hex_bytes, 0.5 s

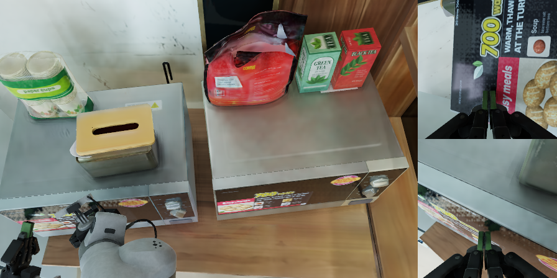R -346 877 267, -42 64 64, 82 -2 57, 0. L -537 922 250, 24 -42 88, 6 91 42, 0. Camera 1122, -5 88 48, 100 6 0

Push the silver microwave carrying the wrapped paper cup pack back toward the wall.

8368168207F6806801FEB7CB8408927EF803809FF3
